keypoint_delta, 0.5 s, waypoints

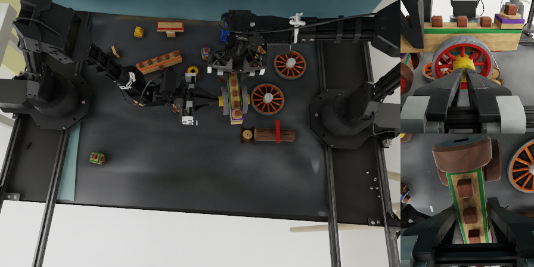R 102 662 359, 2 100 2, 100 -2 -4, 32. L 50 697 303, 100 -1 -5, -5 0 -100, 2. Camera 811, 1 96 27, 100 -1 0

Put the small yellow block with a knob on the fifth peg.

R498499498527499500464501502 L466499504500501503499501494
